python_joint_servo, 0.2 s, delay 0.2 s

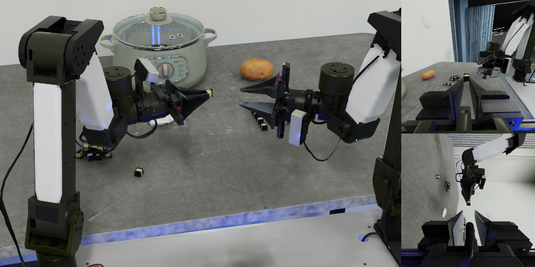R joints 17 90 16 75 -50 -91, 275 -82 160, 39 92 1, -1 0 100, 27. L joints -26 105 34 71 52 2, 302 0 157, 21 -98 0, -98 -21 -1, 12. Camera -756 208 748, 83 -16 -53, -19 -98 0
right.servo_j([0.305, 1.565, 0.277, 1.315, -0.872, -1.582])
right.gripper.move(0.027)
left.servo_j([-0.452, 1.836, 0.595, 1.240, 0.911, 0.040])
left.gripper.move(0.012)

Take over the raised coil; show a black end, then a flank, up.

right.servo_j([0.361, 1.601, 0.316, 1.313, -0.813, -1.583])
left.servo_j([-0.452, 1.835, 0.594, 1.243, 0.914, 0.039])
left.gripper.move(0.000)
